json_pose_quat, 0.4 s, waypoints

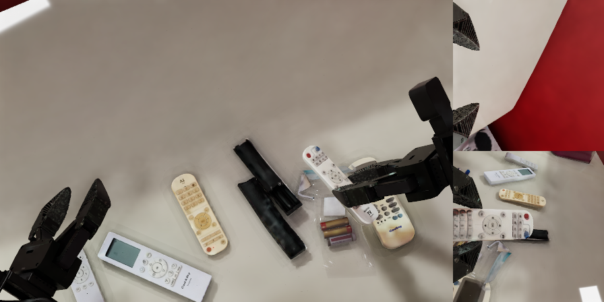R 302 -244 118, 26 65 -71, 28 -75 -59, 44. L 444 119 182, 72 -61 -34, -26 -69 68, 72. Camera 154 16 1181, 25 -10 -96, -38 -92 0
{"right": {"position": [0.302, -0.244, 0.118], "rotation": [0.339, -0.920, -0.089, -0.175], "gripper": 0.044}, "left": {"position": [0.444, 0.119, 0.182], "rotation": [0.393, 0.818, 0.042, 0.419], "gripper": 0.072}}

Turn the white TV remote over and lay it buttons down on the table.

{"right": {"position": [0.327, -0.131, 0.156], "rotation": [0.527, -0.834, 0.019, -0.161], "gripper": 0.000}, "left": {"position": [0.359, 0.088, 0.188], "rotation": [0.566, 0.770, 0.098, 0.279]}}
